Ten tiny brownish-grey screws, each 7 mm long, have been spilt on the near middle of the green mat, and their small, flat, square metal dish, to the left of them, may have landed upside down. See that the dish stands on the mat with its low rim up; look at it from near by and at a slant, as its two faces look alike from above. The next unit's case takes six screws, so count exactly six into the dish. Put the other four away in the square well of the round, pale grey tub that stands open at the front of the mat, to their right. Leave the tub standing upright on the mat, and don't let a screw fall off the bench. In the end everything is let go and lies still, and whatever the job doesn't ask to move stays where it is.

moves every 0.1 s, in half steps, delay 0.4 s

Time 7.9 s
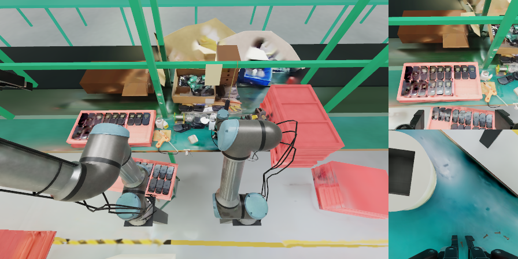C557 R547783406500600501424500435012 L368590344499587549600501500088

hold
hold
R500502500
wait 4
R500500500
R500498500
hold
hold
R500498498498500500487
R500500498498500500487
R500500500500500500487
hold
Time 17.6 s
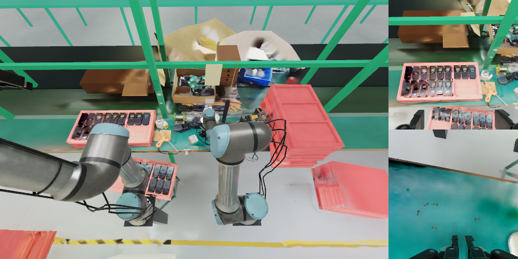C557 R526780406500600500402500481012 L368590344499587549600501500088

R506510498
R504508498
R504506498
R504506498500502500488
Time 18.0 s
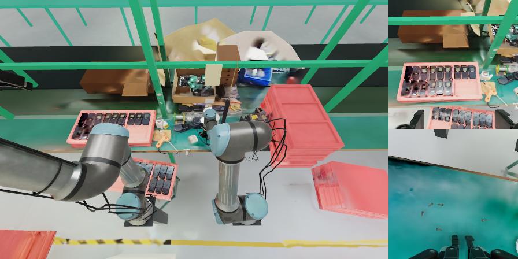C557 R528782406500600500402500481012 L368590344499587549600501500088

R504504498500502500488
R502502498500502500488
hold
hold
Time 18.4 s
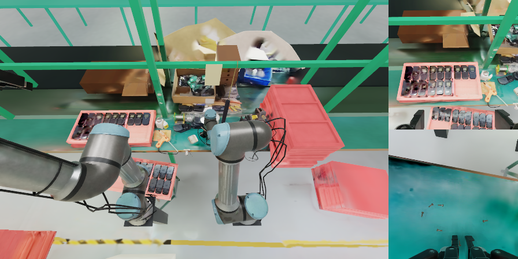C557 R528783406500600500402500481012 L368590344499587549600501500088

hold
R498492502
R498486502
R488478503
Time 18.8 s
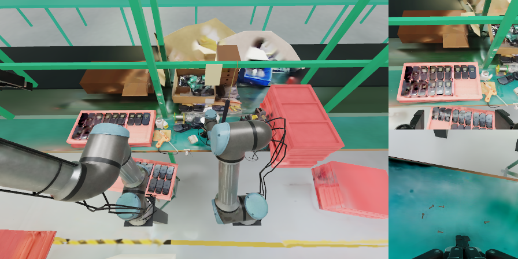C557 R528783406500600500402500482002 L368590344499587549600501500088

R478472507
R469468508
R473474509
R480480507
R488486505
R492492504
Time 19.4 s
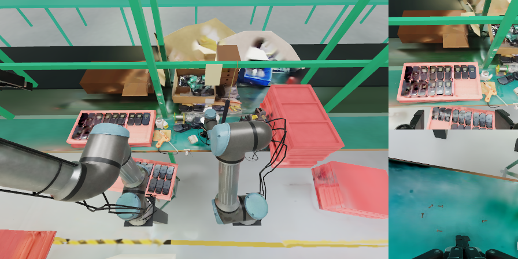C557 R528782406500600499402500482002 L368590344499587549600501500088

R496494502
R498496502
hold
hold
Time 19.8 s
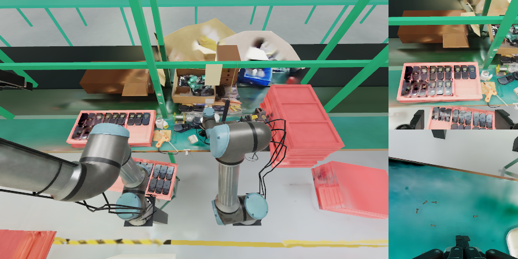C557 R525779407500600499402500482002 L368590344499587549600501500088

hold
hold
hold
R494502498500502500498
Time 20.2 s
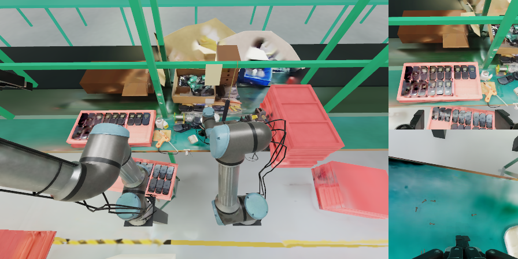C557 R525779407500600500402500482002 L368590344499587549600501500088

R476502495500510500498
R452504491500520500498
R427508486500530500498
R405512479500540500498
R391514472500546500498
R390514470500546500498
R398514470498542500498
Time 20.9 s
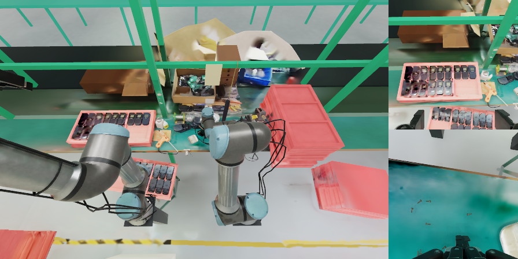C557 R522778407500600500401500485002 L368590344499587549600501500088

R419512473498534500498
R447508481498522500498
R469506488500514500498
R484504493500508500498
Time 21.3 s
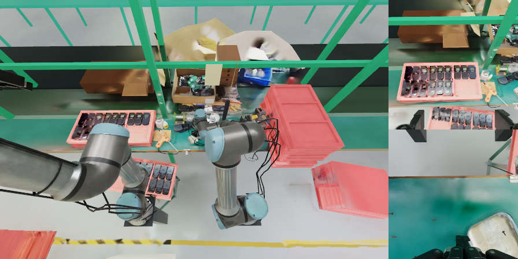C557 R510780404500600500400500503002 L368590344499587549600501500088

R492504496
R496504498
R498504498
R498504498
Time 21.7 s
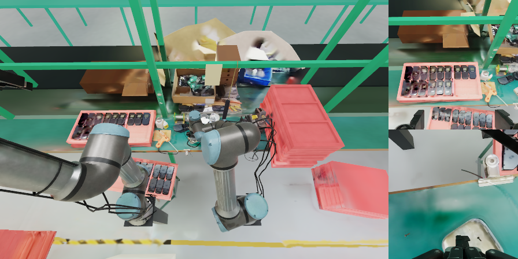C557 R502780402500600500401500514002 L368590344499587549600501500088

hold
hold
hold
hold
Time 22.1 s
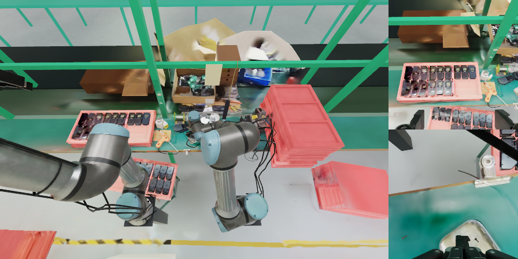C557 R502780401500600500401500515002 L368590344499587549600501500088

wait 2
R502496500500500500514
R502492500500500500510
R502492500500500500510
R502492500500500500510
